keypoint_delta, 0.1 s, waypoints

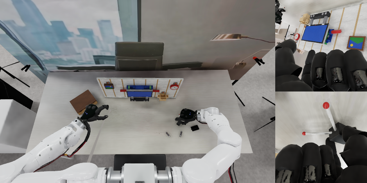R 297 1206 358, -31 86 -39, 78 -1 -63, 24, tips -17 -131 192, -8 -161 192, -19 -118 105, -9 -115 98, 5 -116 88. L -205 954 342, 86 52 5, 3 -15 99, 31, tips -22 135 201, -15 169 194, -13 122 113, 1 121 103, 13 122 91. Camera 1233, -1 89 45, 100 2 0

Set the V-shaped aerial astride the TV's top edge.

R482442494526509501490511531 L500500500500500505500501496t501501500i500500500r500500500l500500500
